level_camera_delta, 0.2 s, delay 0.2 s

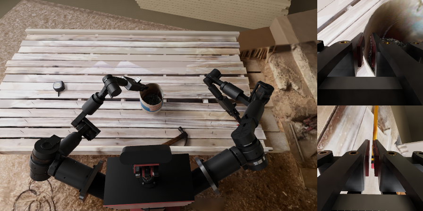R 541 1168 557, 67 54 -52, 19 -79 -58, 5. L -93 1066 768, 47 77 42, 67 0 -74, 10. Camera 1360, 0 86 50, 100 0 0

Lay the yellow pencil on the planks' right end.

R500500500500500500495 L500497538500493499490
